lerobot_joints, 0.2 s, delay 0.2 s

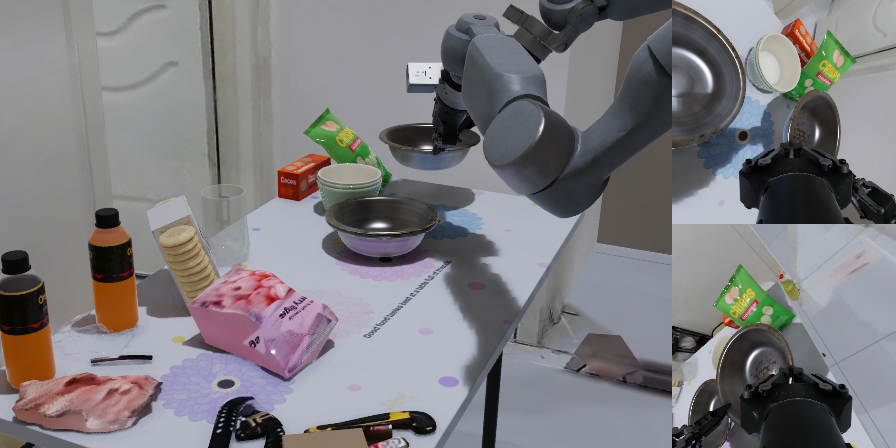R joints -17 15 -38 93 136 -28 26, 547 -392 127, 54 25 -80, -38 -78 -50, 7. L joints 24 -84 28 -79 -127 3 -55, 545 -237 128, 39 -58 -71, 31 -64 70, 6. Camera 58 1172 575, 40 -84 -37, -90 -43 0
{"right_j1.pos": -17.0, "right_j2.pos": 14.5, "right_j3.pos": -38.3, "right_j4.pos": 92.5, "right_j5.pos": 136.3, "right_j6.pos": -27.8, "right_j7.pos": 26.5, "right_grip.pos": 7, "left_j1.pos": 23.7, "left_j2.pos": -83.6, "left_j3.pos": 28.4, "left_j4.pos": -79.0, "left_j5.pos": -126.8, "left_j6.pos": 3.4, "left_j7.pos": -54.6, "left_grip.pos": 6}

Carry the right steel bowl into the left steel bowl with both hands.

{"right_j1.pos": -16.2, "right_j2.pos": 20.7, "right_j3.pos": -38.2, "right_j4.pos": 103.3, "right_j5.pos": 139.1, "right_j6.pos": -16.2, "right_j7.pos": 39.3, "right_grip.pos": 0, "left_j1.pos": 26.5, "left_j2.pos": -68.5, "left_j3.pos": 24.7, "left_j4.pos": -91.1, "left_j5.pos": -132.4, "left_j6.pos": 7.2, "left_j7.pos": -55.2, "left_grip.pos": 0}
